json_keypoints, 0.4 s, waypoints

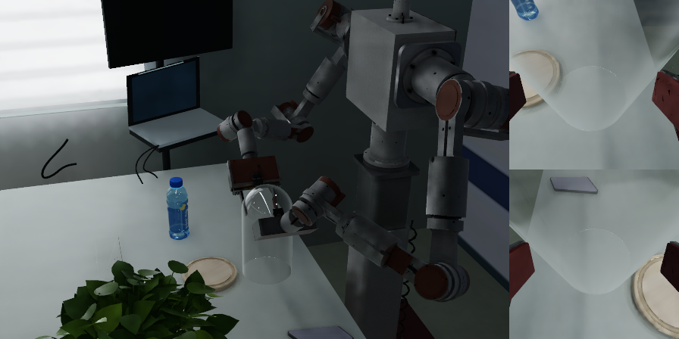R 375 -26 203, 0 75 -66, 100 -1 0, 84. L 374 122 209, 1 -77 -64, -100 -1 -1, 84. Base. Camera 787 1541 1128, -22 -87 -44, -97 24 0
{"right": {"points": [374.0, -116.6, 281.9, 322.5, -25.8, 203.1, 426.5, -26.3, 203.1]}, "left": {"points": [372.6, 214.3, 286.0, 322.0, 121.8, 208.6, 426.0, 122.9, 209.1]}, "base": [0.0, 0.0, 0.000]}

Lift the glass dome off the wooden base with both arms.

{"right": {"points": [359.3, -110.5, 250.9, 307.4, -19.7, 172.4, 411.4, -20.3, 171.9]}, "left": {"points": [357.6, 220.2, 255.0, 306.8, 127.8, 177.5, 410.8, 129.0, 177.8]}, "base": [0.0, 0.1, 0.001]}
